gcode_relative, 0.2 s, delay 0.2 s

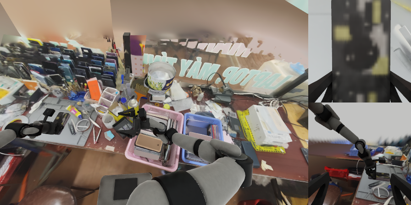R 342 -38 282, -1 99 17, 100 1 0, 84. L 439 396 19, 43 -7 -90, -17 -99 -1, 67. Camera 96 -135 814, 55 -10 -83, -6 -99 8

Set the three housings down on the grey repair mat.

T1 G91 G1 X0.0 Y0.0 Z0.0 A0.0 B0.0 C0.0 S85.2
T2 G91 G1 X0.8 Y-0.3 Z0.5 A-0.1 B-0.1 C0.0 S82.0
